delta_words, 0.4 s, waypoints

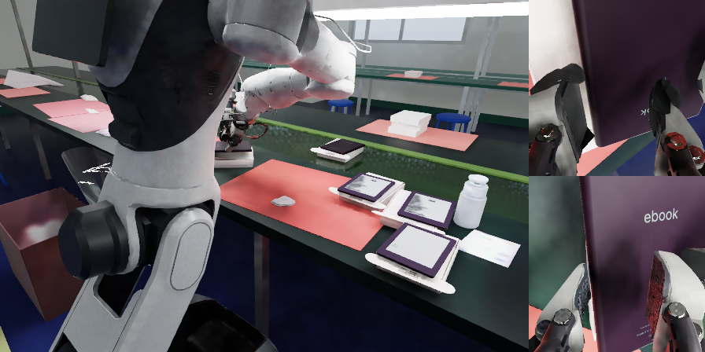R -131 370 1113, -45 80 39, -7 -46 88, 41. L -141 372 1196, 5 93 -37, 14 -37 -92, 41. Camera 460, 0 40 92, 100 0 0

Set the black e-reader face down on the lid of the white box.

R left 1 up 1 away 25 tipaway 2 cw 2 close 3 L down 5 away 15 tipnear 1 cw 2 close 3
